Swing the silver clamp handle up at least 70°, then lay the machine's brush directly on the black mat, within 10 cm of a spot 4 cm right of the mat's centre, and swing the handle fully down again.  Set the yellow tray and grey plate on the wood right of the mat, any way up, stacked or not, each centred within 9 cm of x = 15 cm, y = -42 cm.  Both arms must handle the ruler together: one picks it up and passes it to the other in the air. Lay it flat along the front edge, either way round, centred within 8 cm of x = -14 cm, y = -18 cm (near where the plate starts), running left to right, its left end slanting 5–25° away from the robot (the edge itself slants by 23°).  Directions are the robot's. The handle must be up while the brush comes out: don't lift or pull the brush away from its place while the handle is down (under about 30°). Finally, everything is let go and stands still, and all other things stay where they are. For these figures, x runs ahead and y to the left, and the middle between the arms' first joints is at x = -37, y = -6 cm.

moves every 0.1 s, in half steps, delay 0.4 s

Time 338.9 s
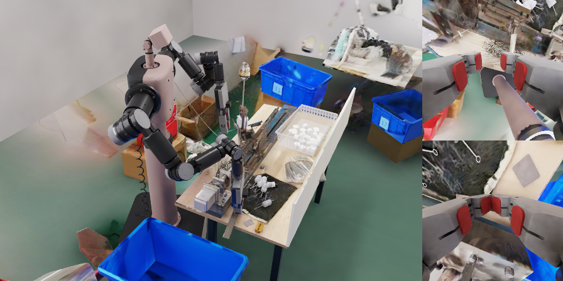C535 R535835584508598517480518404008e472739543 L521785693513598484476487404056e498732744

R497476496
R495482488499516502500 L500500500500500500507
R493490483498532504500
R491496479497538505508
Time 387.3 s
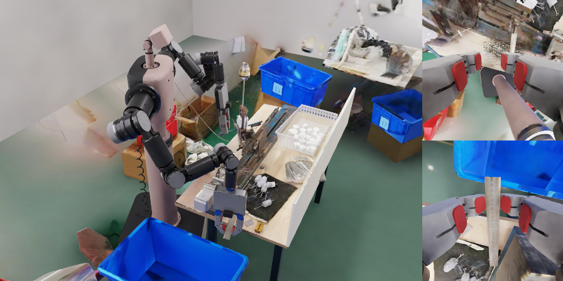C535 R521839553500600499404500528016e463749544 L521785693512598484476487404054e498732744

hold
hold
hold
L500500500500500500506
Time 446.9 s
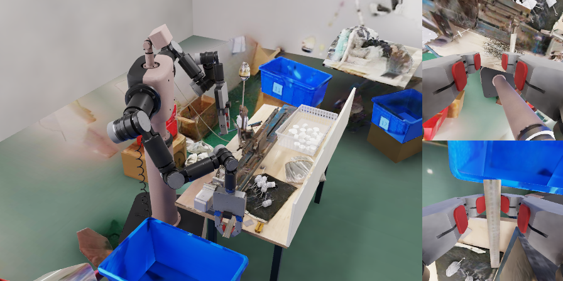C535 R521842554500600500406500534022e462750544 L521785693513598484476487404054e498732743

hold
hold
hold
hold
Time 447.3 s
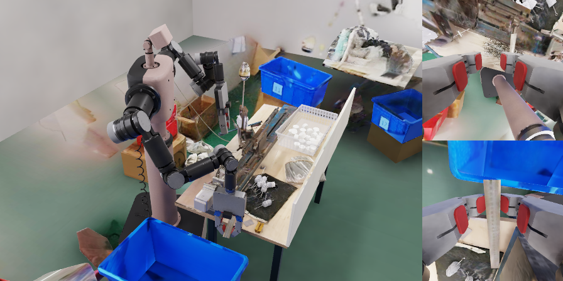C535 R521842554500600500406500534018e462750544 L521785693513598484476488404056e498732743

hold
L500500500500500500506
hold
hold
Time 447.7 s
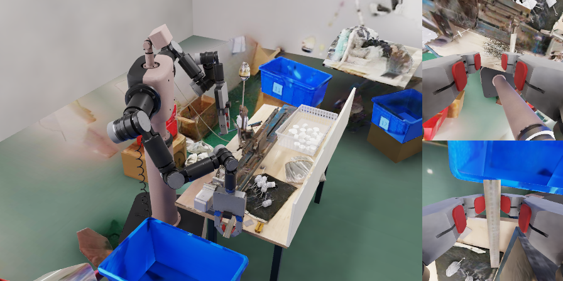C535 R521842554500600500406500534024e462750544 L521785693513598484476488404049e498732743

hold
hold
L500500500500500500507
hold
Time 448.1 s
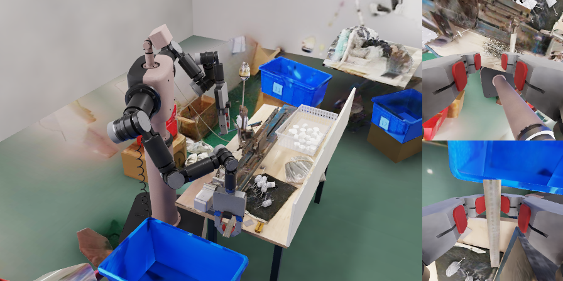C535 R521842554500600500406500534022e462750544 L521785693513598484476488404054e498732743

hold
hold
hold
L500500500500500500505
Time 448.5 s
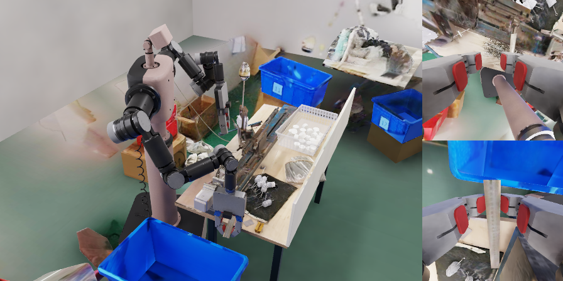C535 R521842554500600500406500534021e462750544 L521785693513598484476488404056e498732743

hold
L500500500500500500505
hold
hold
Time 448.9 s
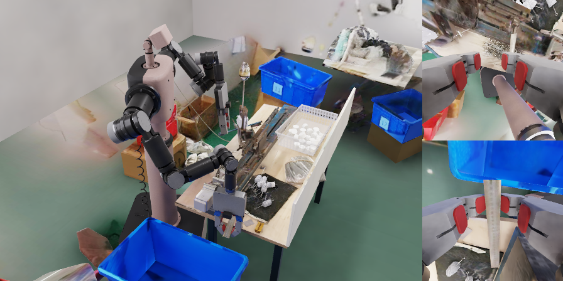C535 R521842554500600500406500534021e462750544 L521785693513598484476488404049e498732743

hold
hold
L500500500500500500506
hold
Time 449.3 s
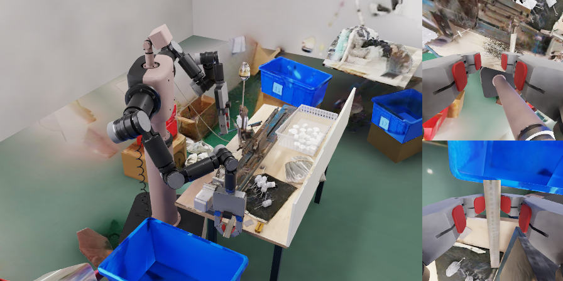C535 R521842554500600500406500534024e462750544 L521785693513598484476488404055e498732743

hold
hold
hold
L500500500500500500506
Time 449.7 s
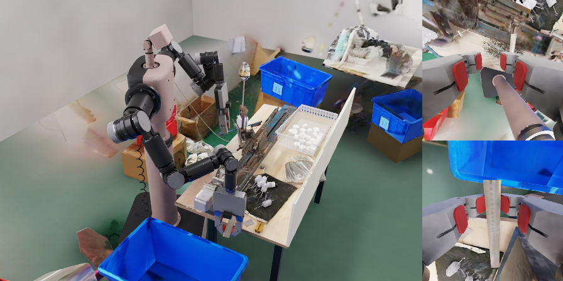C535 R521842554500600500406500534022e462750544 L521785693513598484476488404055e498732743

hold
hold
hold
hold
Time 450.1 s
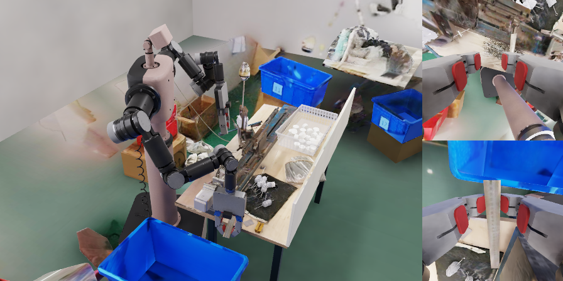C535 R521842554500600500406500534018e462750544 L521785693513598484476488404049e498732743

hold
hold
L500500500500500500506
hold
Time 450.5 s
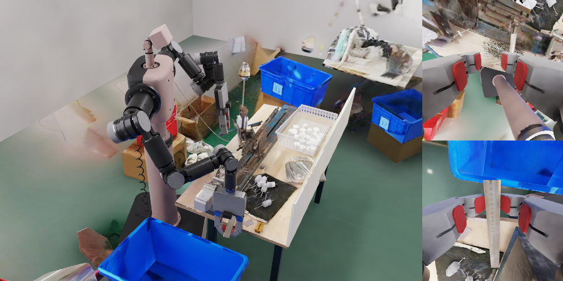C535 R521842554500600500406500534023e462750544 L521785693513598484476488404055e498732743

hold
hold
hold
L500500500500500500507
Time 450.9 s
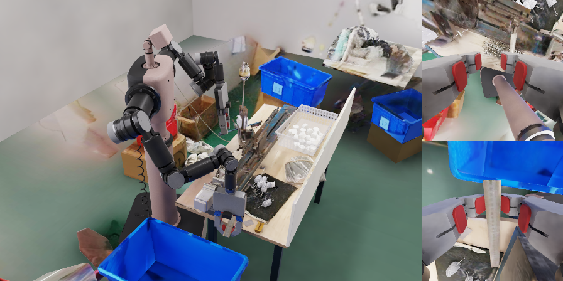C535 R521842554500600500406500534022e462750544 L521785693513598484476488404054e498732743

hold
hold
hold
hold
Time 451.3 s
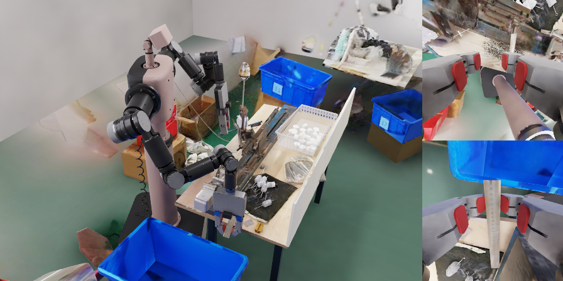C535 R521842554500600500406500534021e462750544 L521785693513598484476488404050e498732743

L500500500500500500505
hold
L501500498500500500505
hold
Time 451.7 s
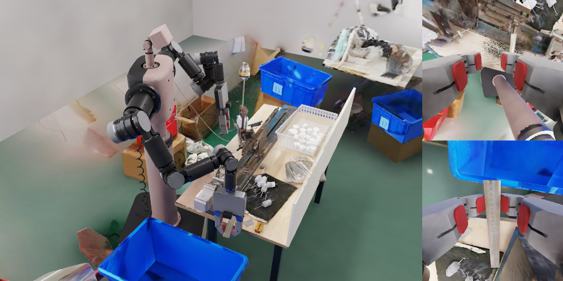C535 R521842554500600500406500534020e462750544 L521785693513598484476488404056e498732743

hold
hold
hold
L500500500500500500507
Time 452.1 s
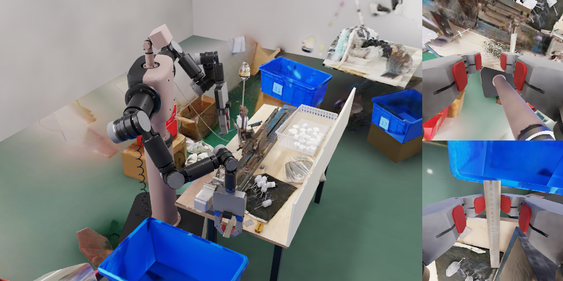C535 R521842554500600500406500534024e462750544 L521785693513598484476488404054e498732743

hold
hold
hold
hold
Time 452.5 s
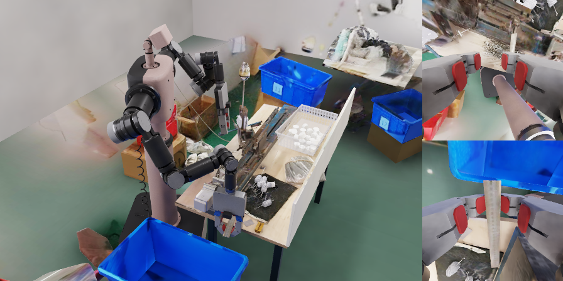C535 R521842554500600500406500534022e462750544 L521785693513598484476488404050e498732743

L500500500500500500506
hold
L500500500500500500505
hold
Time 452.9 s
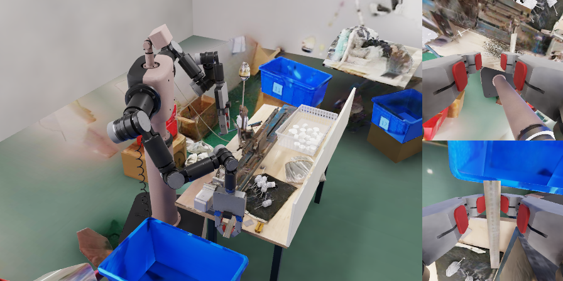C535 R521842554500600500406500534019e462750544 L521785693513598484476488404055e498732743

hold
hold
hold
L500500500500500500506
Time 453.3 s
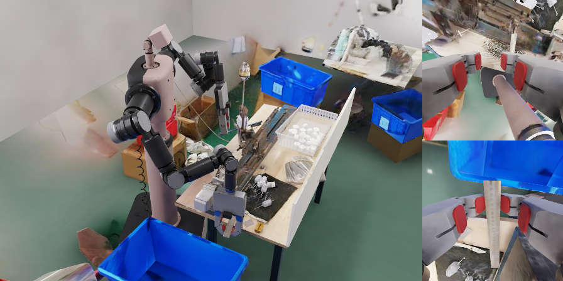C535 R521842554500600500406500534023e462750544 L521785693513598484476488404053e498732743

hold
hold
R500500500500500500505
hold
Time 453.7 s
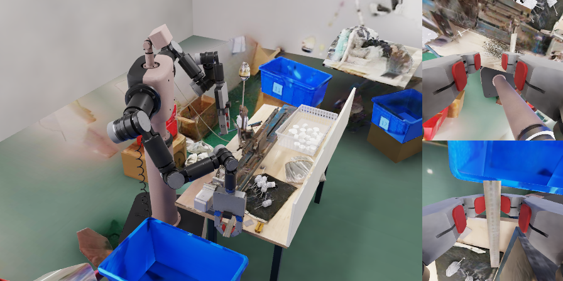C535 R521842554500600500406500534023e462750544 L521785693513598484476488404051e498732743

L500500500500500500506
hold
hold
hold
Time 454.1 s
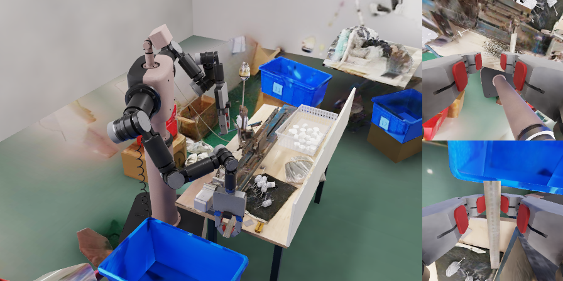C535 R521842554500600500406500534022e462750544 L521785693513598484476488404056e498732743

hold
L500500500500500500506
hold
hold
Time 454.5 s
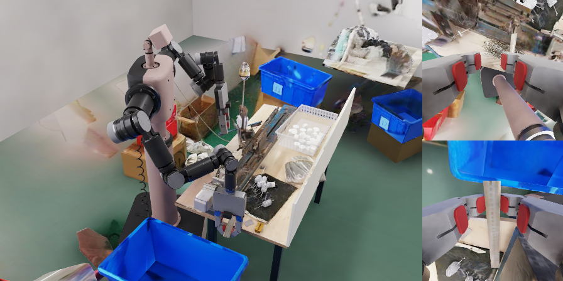C535 R521842554500600500406500534021e462750544 L521785693513598484476488404050e498732743

hold
hold
L500500500500500500505
hold
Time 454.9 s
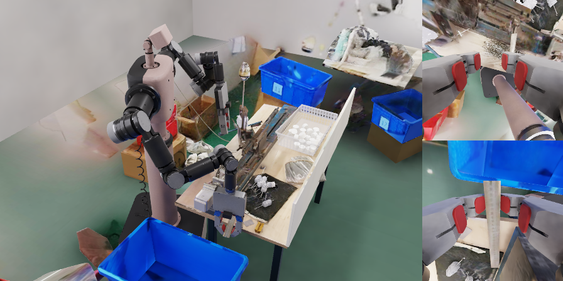C535 R521842554500600500406500534024e462750544 L521785693513598484476488404052e498732743

L500500500500500500505
hold
hold
hold
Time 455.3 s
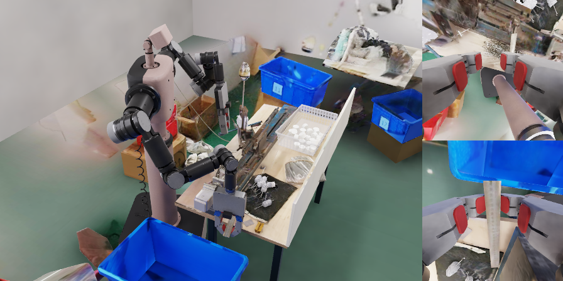C535 R521842554500600500406500534023e462750544 L521785693513598484476488404056e498732743

hold
L500500500500500500507
hold
hold
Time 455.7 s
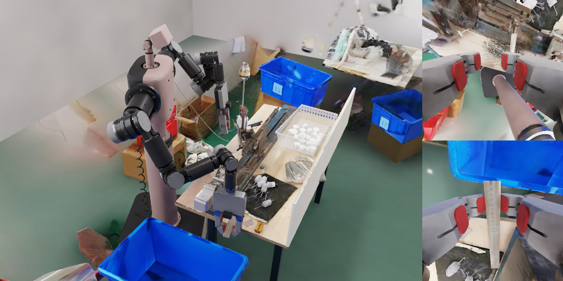C535 R521842554500600500406500534021e462750544 L521785693513598484476488404049e498732743

hold
hold
L500500500500500500506
hold
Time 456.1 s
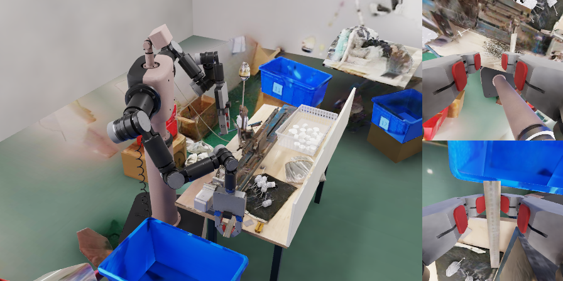C535 R521842554500600500406500534022e462750544 L521785693513598484476488404054e498732743

hold
hold
hold
hold
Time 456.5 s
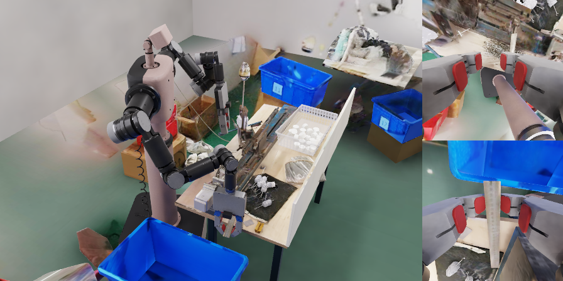C535 R521842554500600500406500534023e462750544 L521785693513598484476488404056e498732743

hold
L500500500500500500506
hold
hold
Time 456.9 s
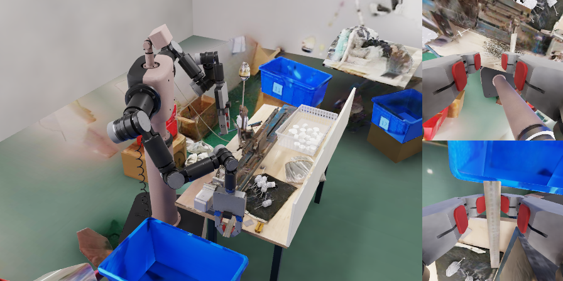C535 R521842554500600500406500534023e462750544 L521785693513598484476488404049e498732743

hold
hold
L500500500500500500506
hold
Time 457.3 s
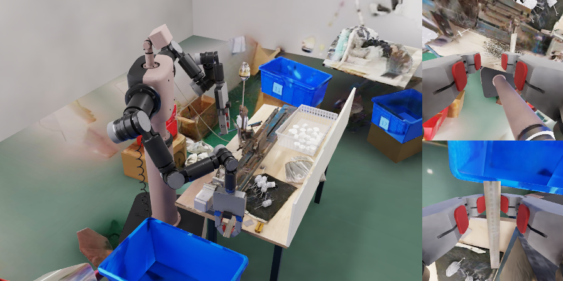C535 R521842554500600500406500534019e462750544 L521785693513598484476488404054e498732743

hold
hold
hold
L500500500500500500505
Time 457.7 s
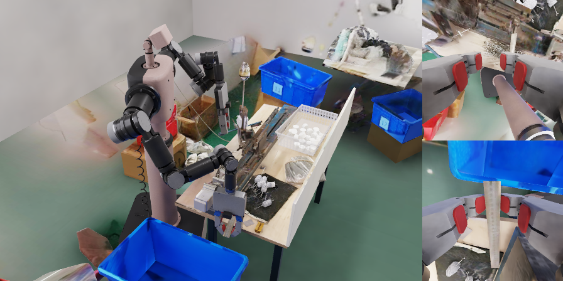C535 R521842554500600500406500534023e462750544 L521785693513598484476488404055e498732743

hold
L500500500500500500505
hold
hold
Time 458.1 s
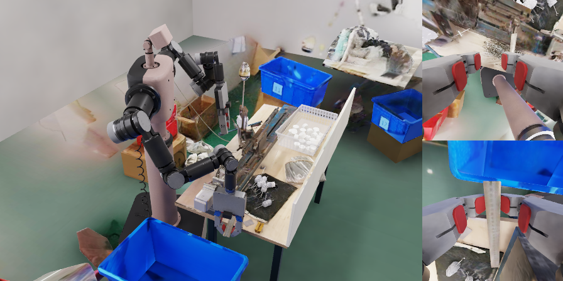C535 R521842554500600500406500534023e462750544 L521785693513598484476488404050e498732743

hold
hold
L500500500500500500507
hold
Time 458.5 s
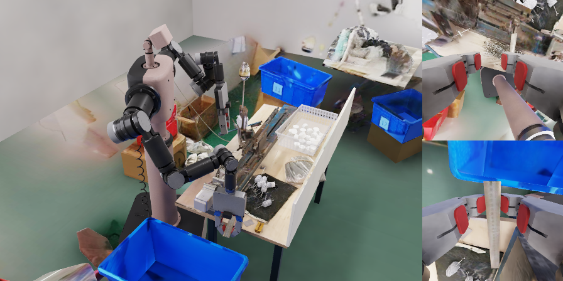C535 R521842554500600500406500534022e462750544 L521785693513598484476488404054e498732743

hold
hold
hold
L500500500500500500505
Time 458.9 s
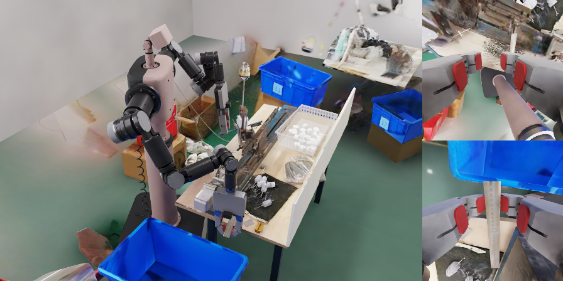C535 R521842554500600500406500534020e462750544 L521785693513598484476488404056e498732743

hold
L500500500500500500506
hold
hold
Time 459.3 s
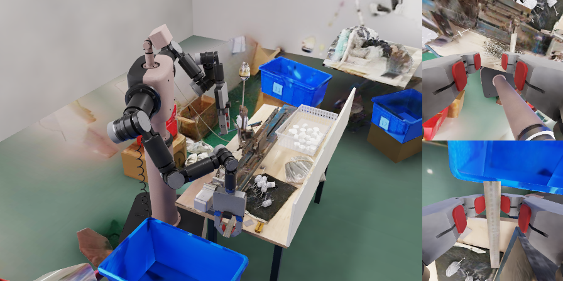C535 R521842554500600500406500534024e462750544 L521785693513598484476488404048e498732743

hold
hold
L500500500500500500506
hold
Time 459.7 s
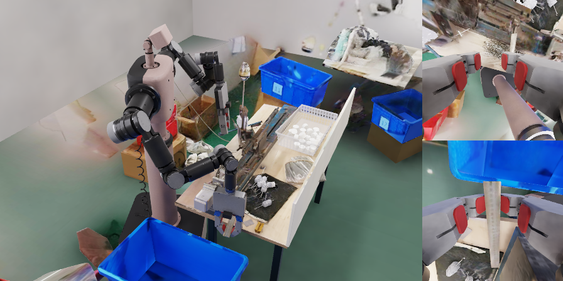C535 R521842554500600500406500534023e462750544 L521785693513598484476488404054e498732743

hold
hold
hold
L500500500500500500506
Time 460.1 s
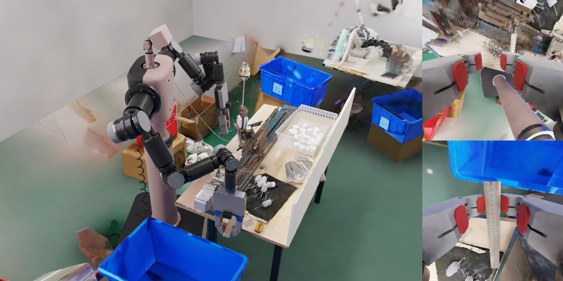C535 R521842554500600500406500534021e462750544 L521785693513598484476488404055e498732743

hold
L500500500500500500505
hold
hold
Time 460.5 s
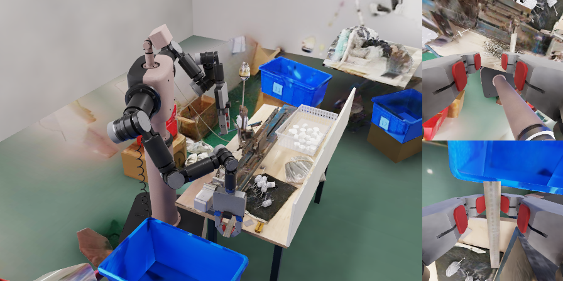C535 R521842554500600500406500534022e462750544 L521785693513598484476488404049e498732743

hold
hold
L500500500500500500507
hold
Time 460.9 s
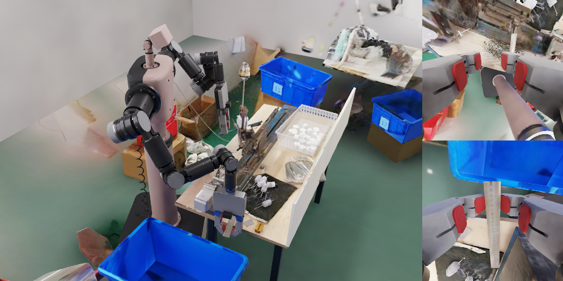C535 R521842554500600500406500534024e462750544 L521785693513598484476488404054e498732743

hold
hold
hold
hold
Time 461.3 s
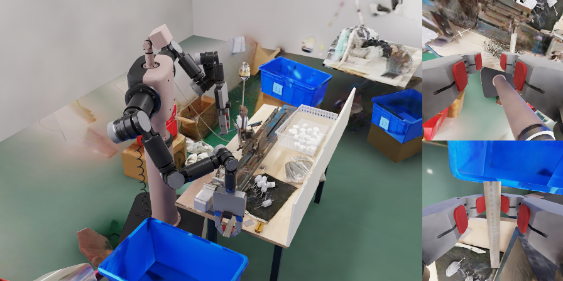C535 R521842554500600500406500534023e462750544 L521785693513598484476488404056e498732743

hold
L499500502500500500506
hold
hold
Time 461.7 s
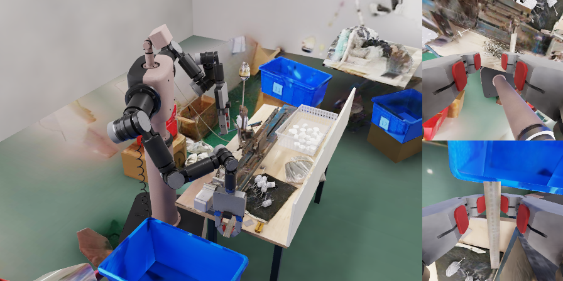C535 R521842554500600500406500534020e462750544 L521785693513598484476488404049e498732743

hold
hold
L500500500500500500506
hold
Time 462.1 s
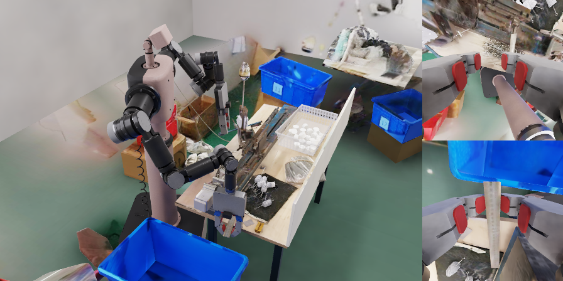C535 R521842554500600500406500534023e462750544 L521785693513598484476488404055e498732743

hold
hold
hold
hold
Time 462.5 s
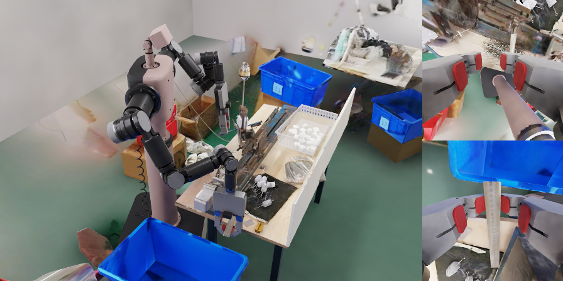C535 R521842554500600500406500534023e462750544 L521785693513598484476488404055e498732743

hold
L500500500500500500506
hold
hold
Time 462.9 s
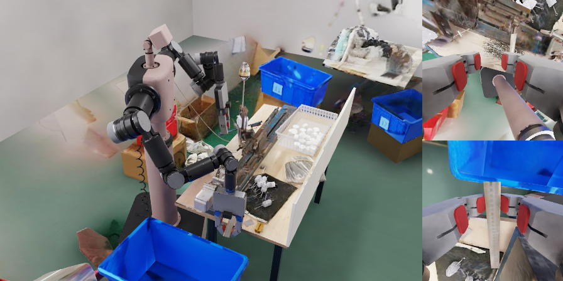C535 R521842554500600500406500534022e462750544 L521785693513598484476488404049e498732743

hold
hold
L500500500500500500507
hold
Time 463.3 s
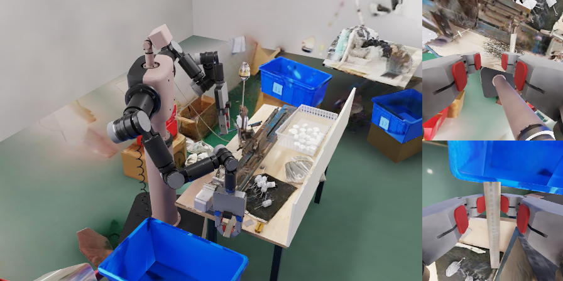C535 R521842554500600500406500534019e462750544 L521785693513598484476488404054e498732743

R500494500
R500490500
R500488500
R502486501
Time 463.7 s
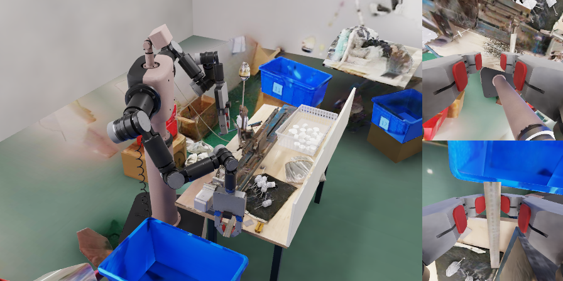C535 R521842554500600500406500534024e462750544 L521785693513598484476488404056e498732743

R503486499
R501488498 L500500500500500500505
R500494500
hold
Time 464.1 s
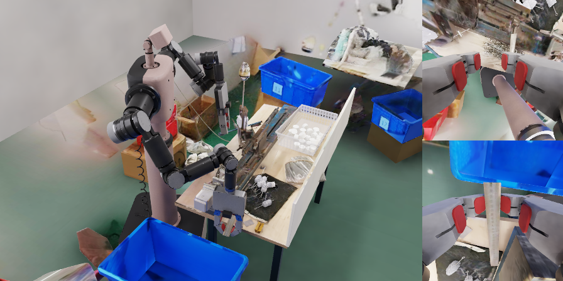C535 R521840553500600499406500533024e463749544 L521785693513598484476488404050e498732743

hold
hold
L500500500500500500506
hold
